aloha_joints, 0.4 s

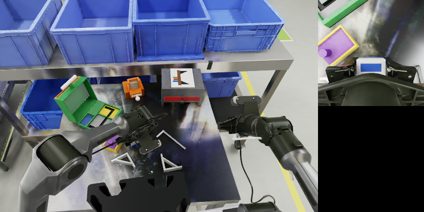R joints -4 56 -40 -1 39 1, 267 -323 161, 64 -5 -77, 9 100 0, 34. L joints -49 120 -90 22 59 99, 343 19 31, 31 13 -94, 38 -92 0, 56. Camera -116 -6 739, 65 -9 -76, -14 -99 0
[-0.847, 2.102, -1.575, 0.377, 1.028, 1.721, 0.65, -0.070, 0.975, -0.701, -0.016, 0.672, 0.021, 0.40]

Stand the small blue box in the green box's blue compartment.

[-0.671, 2.046, -1.684, 0.427, 1.160, 1.671, 0.18, -0.070, 0.975, -0.701, -0.016, 0.672, 0.021, 0.39]
